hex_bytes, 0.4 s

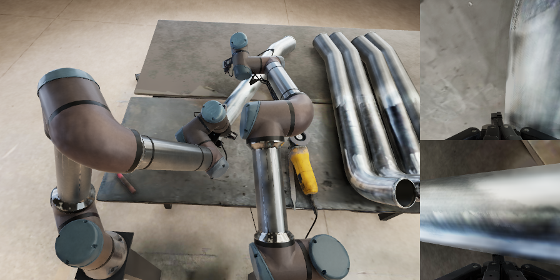R 205 851 1036, 22 91 36, -48 42 -77, 1. L 89 852 624, 23 91 35, -84 0 55, 0. Camera 924, 2 82 57, 100 -2 0

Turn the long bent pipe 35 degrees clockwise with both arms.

7DC8387E17EF840875FF48678DA7D47EF81D88BFF5
